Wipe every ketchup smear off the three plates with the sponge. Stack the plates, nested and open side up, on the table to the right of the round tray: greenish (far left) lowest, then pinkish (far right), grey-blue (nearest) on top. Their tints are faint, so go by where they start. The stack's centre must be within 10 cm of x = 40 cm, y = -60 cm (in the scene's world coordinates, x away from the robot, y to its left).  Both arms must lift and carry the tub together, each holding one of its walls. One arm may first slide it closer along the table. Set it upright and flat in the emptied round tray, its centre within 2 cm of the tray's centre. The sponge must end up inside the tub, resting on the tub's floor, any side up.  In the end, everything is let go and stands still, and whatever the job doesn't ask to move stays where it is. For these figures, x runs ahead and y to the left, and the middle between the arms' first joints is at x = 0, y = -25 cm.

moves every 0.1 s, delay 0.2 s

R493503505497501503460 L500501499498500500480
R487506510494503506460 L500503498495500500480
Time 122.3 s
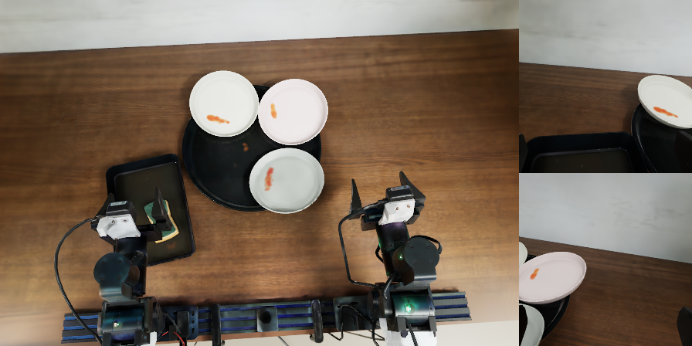C570 R563686314490504599599487510094 L442689306489509599599491511094

R482509515490506510460 L500502497493499499491
R486507517489511513470 L500496496493499499500
R488502518490514515482 L500488495493499500500
R489492520493516516500 L499485495493498500500
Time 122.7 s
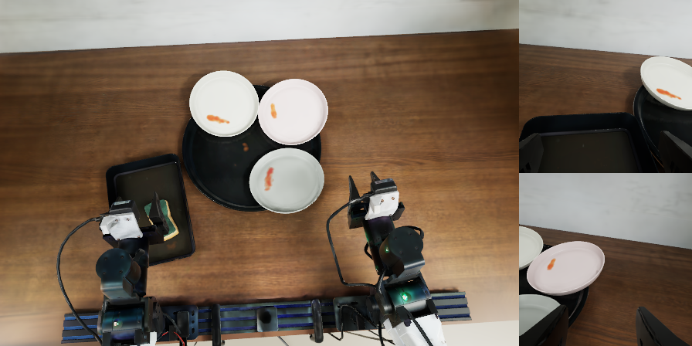C570 R554693317486518597598492516029 L442696305490522597599491513075

R488489521494515517500 L499486496493498500500
R486489522494515518500 L499488496492498499500
R483489522495514519500 L498488496492498499500
R479488522495513519500 L499488497492498499500
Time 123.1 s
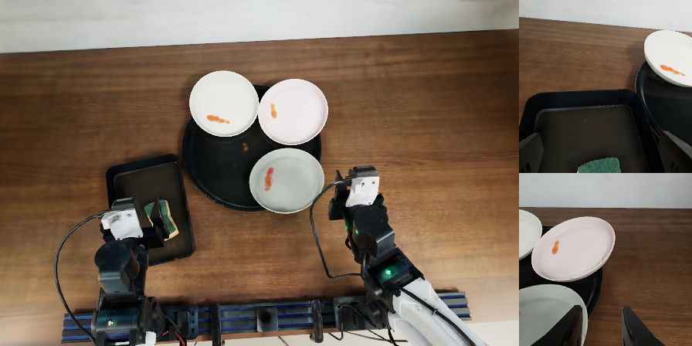C570 R548698322494533594600504506025 L442698303489537592599493514075

R477490522495512519500 L499487497493498499500
R476490523495512520500 L499488497492497499500
R475493523494511520500 L499488498492497499500
R473494522493511519500 L498488498492497499500
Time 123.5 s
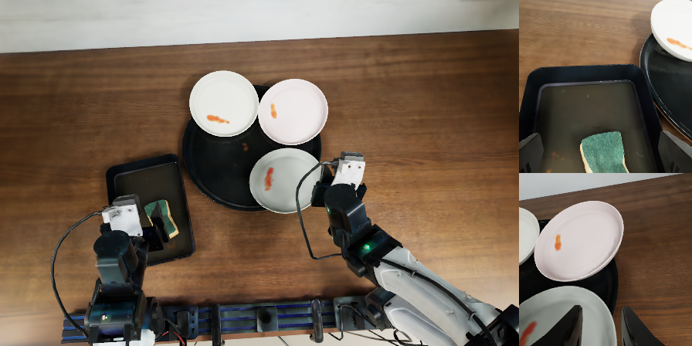C570 R541701328498544590599516494025 L442701300489552585598494516075

R471493523493510519500 L498489498493497499500
R470493523494510519500 L498489499493497499500
R469494523494509520500 L498489500492497499500
R467496522493508520500 L498489500492497499500
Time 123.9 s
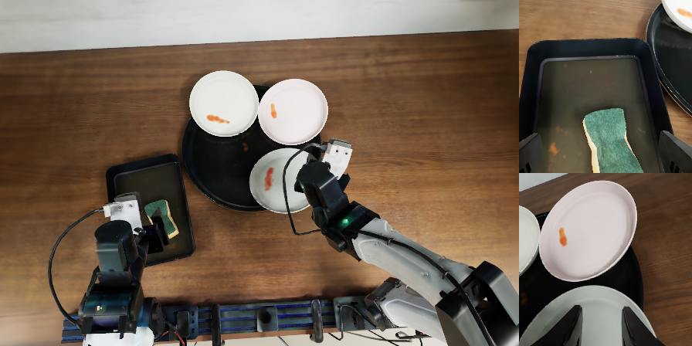C570 R534704334501556583595526482025 L442703298489564576598495518075

R466497522492508520500 L499490500492497499500
R464498522492507520500 L499490500493497499500
R463498522492507520500 L499490501492497499500
R463499521491507519500 L499490501492497500500
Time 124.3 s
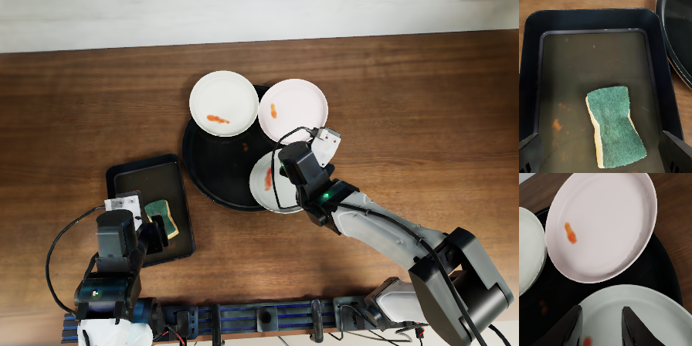C570 R526707340499566575588536470025 L442705296489576564598497521075

R463499521491507519500 L499491502492498500500
R463499522491507519500 L499491502493498500500
R464499522491507518500 L498492503493497499500
R465500522490508518500 L498492503493497499500
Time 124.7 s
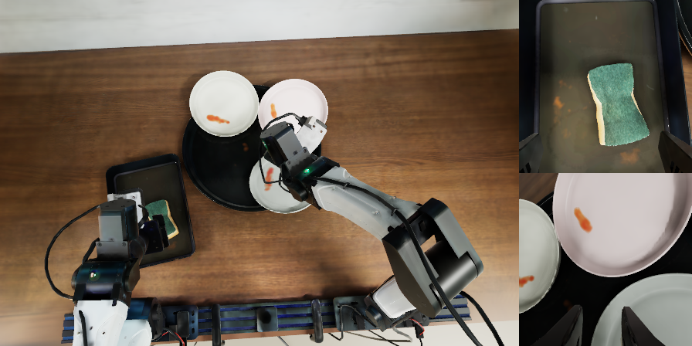C570 R516710345494575566580543458025 L443707293489585551598499522075

R466500522490508518500 L498496506494497499500
R466500522491508518500 L498499509496498500500
R475498517494506514500 L499496509
R478499515495505512500 L498495512503498500500
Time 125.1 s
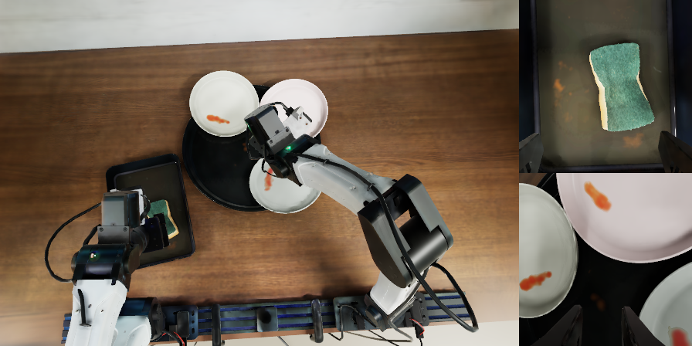C570 R506713350487582556571548447025 L443710292490592539597502523075

R482500516495505510500 L498495514505498500500
R482500518496505510500 L498498512504498500500
R487499515497504508500 L498499508
R491499513499504506500 L498499504
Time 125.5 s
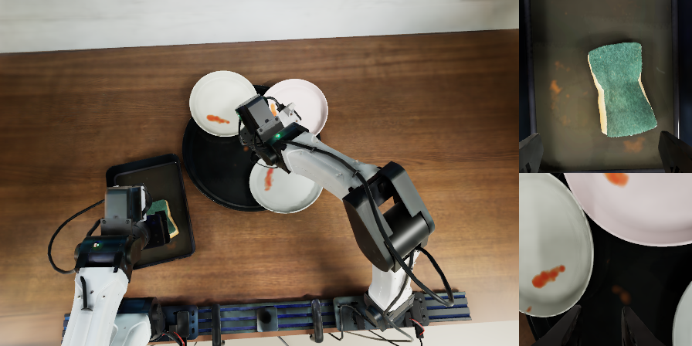C570 R501716353482584551564549441025 L443712294490592538597502523075

R493499513500503504500 L498499503
R493500514500503503500 L498498502
R494500514501502503500 L498498502
R494499514501502503500 L498498502
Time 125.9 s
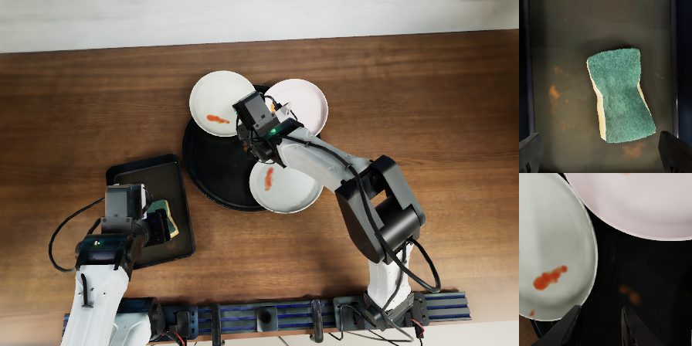C570 R499718355480585549562550439025 L443712295490592539597501523075

R495500514501502503500 L498498502
R494497514502502503500 L498499502
R495495512502502503500 L498499501
R495492512503502503500
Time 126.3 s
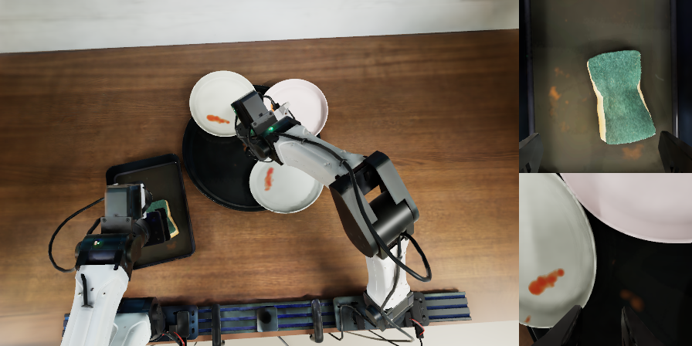C570 R498721355480586547561548438025 L442711295489591539597501524075

R496491512503502503500
R496492512503502503500
R496492512503502503500
R497494509502502502500
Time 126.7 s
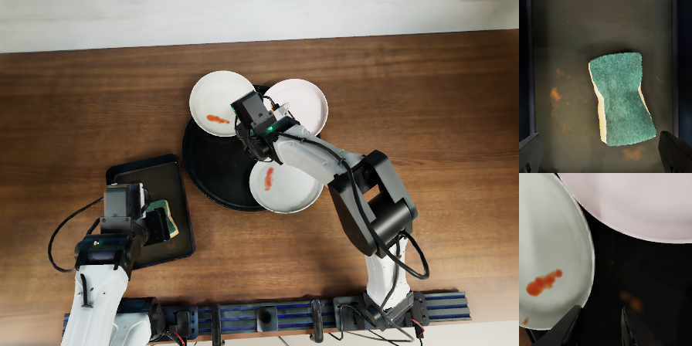C570 R497720356479586548561549438025 L442711295489591540597501524075

R499497505
R500500502
hold
hold
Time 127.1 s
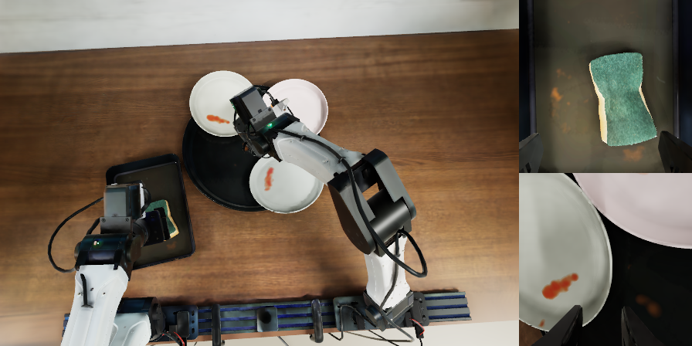C570 R497719358478584549559551438025 L442711295489591540597501524075

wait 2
L505506502500497500500
L510513504500493500500
L514521505499489499500
L514526503498486499500
R500506504500499501500 L509527504499486499500
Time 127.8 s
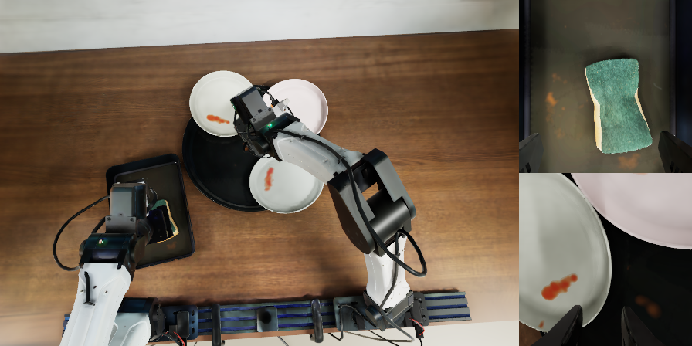C570 R497719358479584549559551437025 L444714297487590541596501528075

R500513508500498502500 L503526504499488500500
R500520509499497502500 L499523504498492500500
R499522507498496501500 L498520503498496501500
R498515502498496501500 L499514501
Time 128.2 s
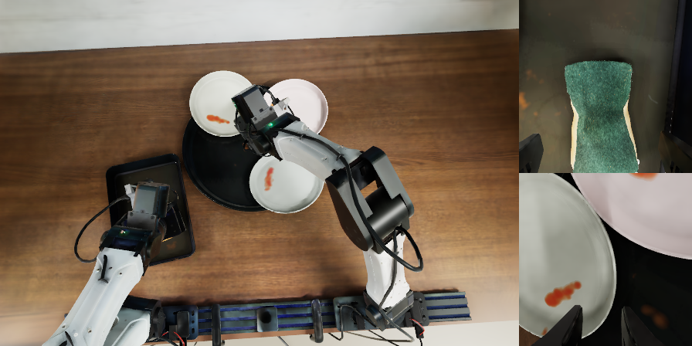C570 R497722362477583550557554437025 L446722300483590539592500539075

R495511502499496500500 L498514500
R494508503500496501500 L498514501
R495507503500496500500 L499513500
R496508502499497500500 L498512499
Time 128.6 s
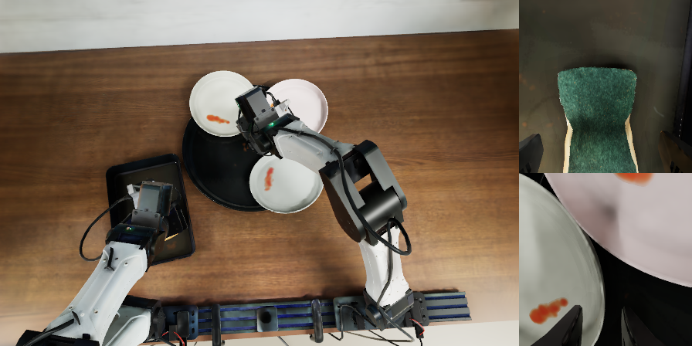C570 R497726363476584549557553437025 L446725302483590540592500540075

R496507502 L498511500
R496507503 L498512500
R496507502 L499512499497501501500
R496506502 L499511499497501500500
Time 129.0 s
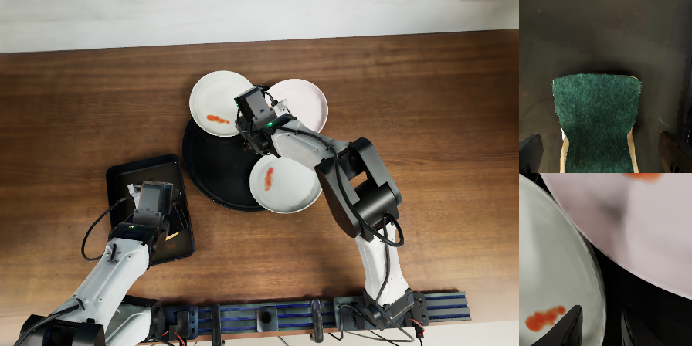C570 R496729364476584549557553437025 L446728303482590540591500541075

R496505501 L499510499
R497502501 L500508498
R498501500 L501507497498502500500
R498501499500497500489 L502506497498502500500
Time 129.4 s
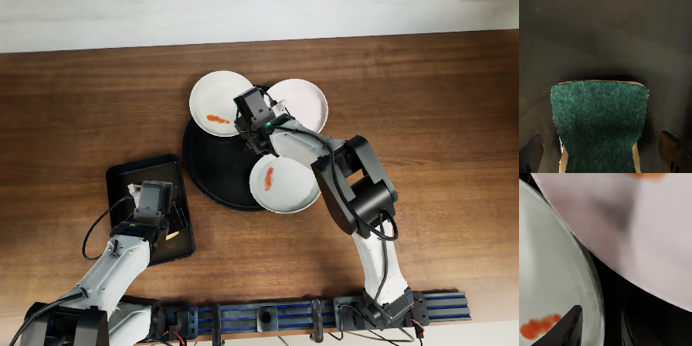C570 R495731365476584549557553437025 L445730304482590539591500541075

R498501499500497499489 L502505497498502500500
R498501498500497499495 L502504497498502500500
R498501498 L502504497498502500500
R498502498 L502504498
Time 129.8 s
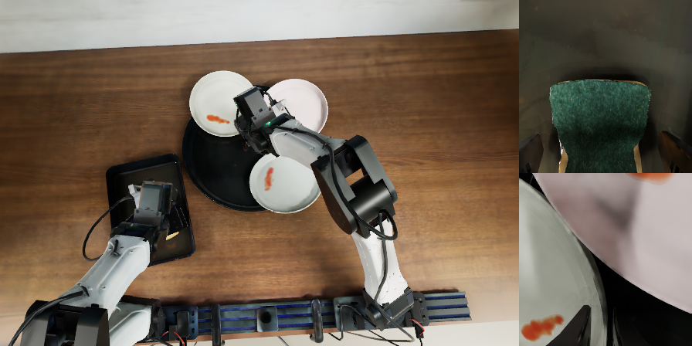C570 R495731366475584549557553438015 L445730303482590539591500541075

R499501498 L502503499
R499501498 L502501499
hold
R500501499500500500492 L501500500499501499460
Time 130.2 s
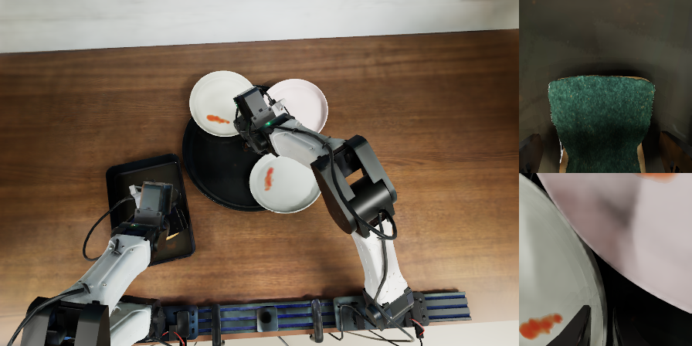C570 R495731366475584548559553439015 L445731303482591538592502540075

R500500499500500500492 L501500500500500499460
L501500500500500500460
L501500500500500500460
L500500500500500500460
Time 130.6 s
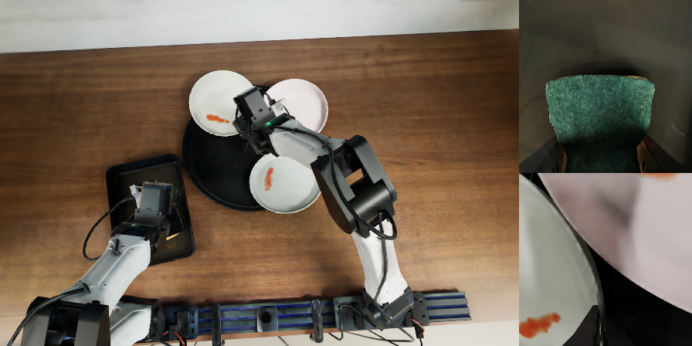C570 R495731366475584548559553439004 L445731303483591538592501540045

L499500500500500500460
R500501499500500500496
hold
hold
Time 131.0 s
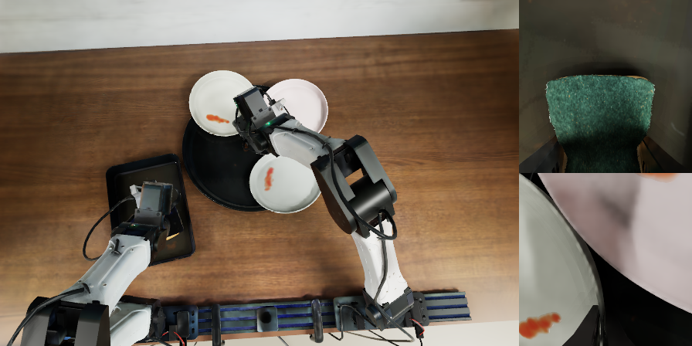C570 R495731366475584548559553439003 L445731303483591538592501540045

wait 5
R501501499
R501501499
hold
L500487501
L500474502
L502460510
L504449522506499499490
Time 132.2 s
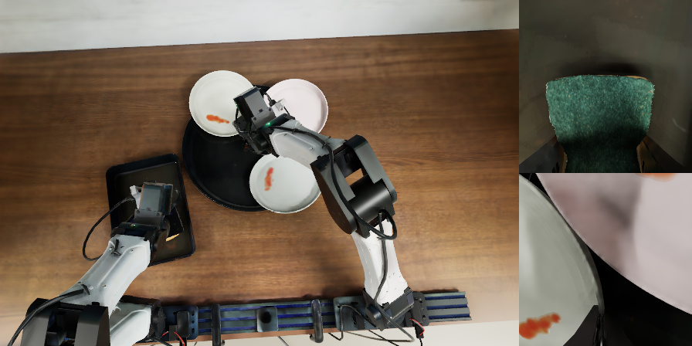C570 R495731365475584548559553439003 L445731299482593533592504539045

L505451525508499499490
L509461529507499499490
L512469533506499499490
L516475537505499499490
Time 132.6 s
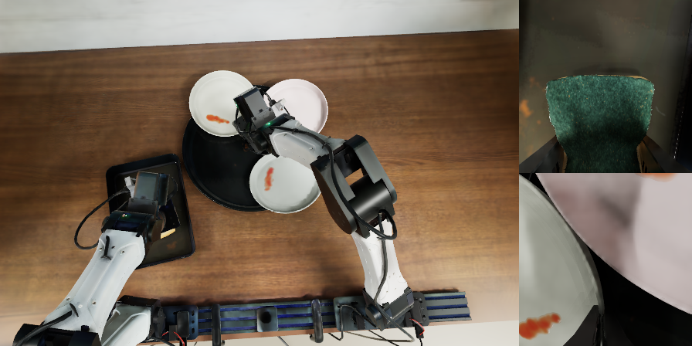C570 R495731365475584548559553439003 L446719303482592534592503539045

L516480536504498500490
L516483536503498500490
L515483536503499501490
L514484537504502502490
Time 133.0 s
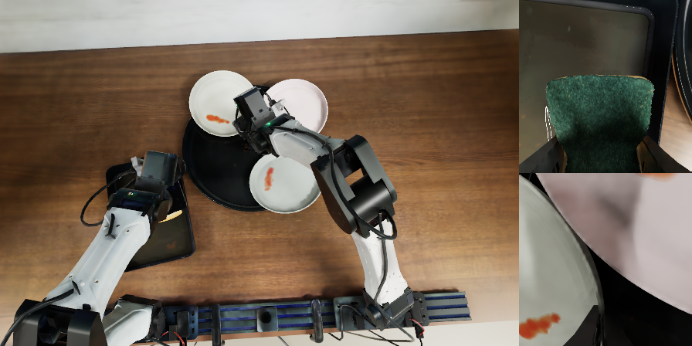C570 R495731365475584548559553439003 L451715314485592535593501537045

L515485537504504502490
L515486537505508503490
L516487538505512504490
L517488538505517504490
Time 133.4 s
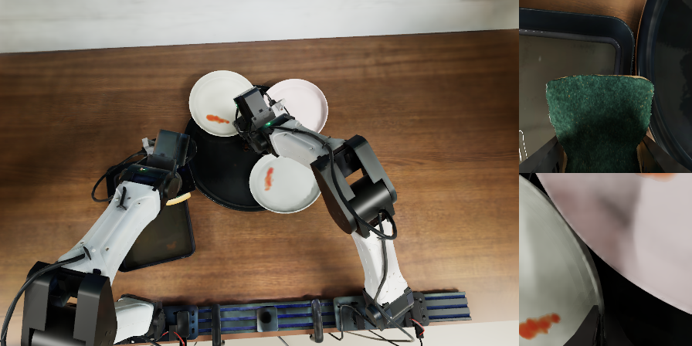C570 R495731365475584548559553439003 L456713323486592536594501534045

L518490538504521505490
L519491536504525504490
L521492535504527504490
L521493534504528504490
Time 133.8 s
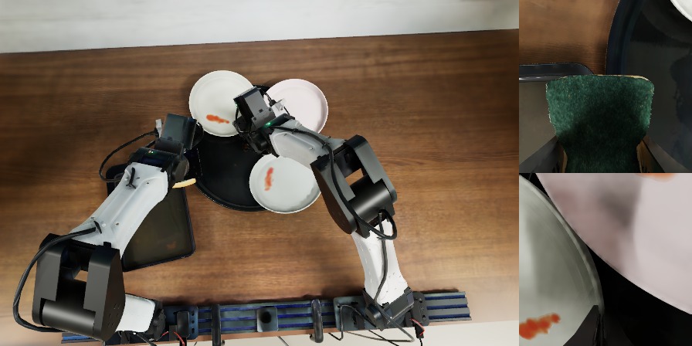C570 R495731365475584548559553439003 L459713333489591540599505517045

L521493534504529504490
L521493534503529504490
L521493535503529503490
L522493535504529503490
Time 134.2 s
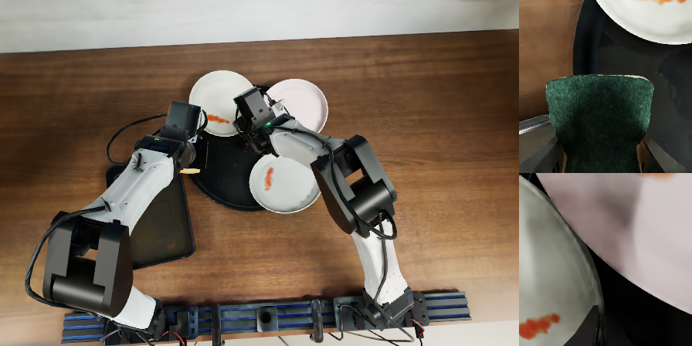C570 R495731365475584548559553439003 L464714341496590543599509489045

L520493535504529503490
L519493535505528503490
L518492535505528503490
L518493534504528503490
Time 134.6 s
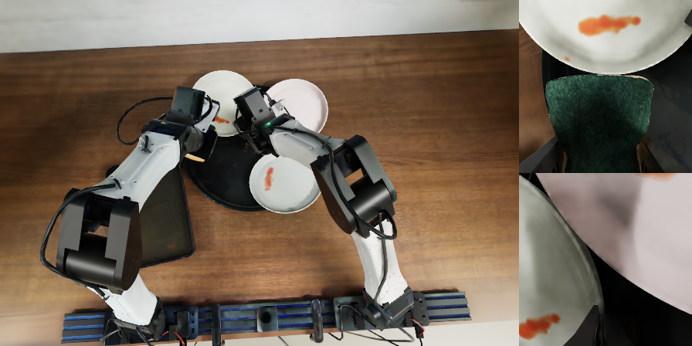C570 R495731365475584548559553439003 L470715350506590543592512462045

L518493534504529503490
L519494533504529502490
L519495532504529502490
L519495532504529502490
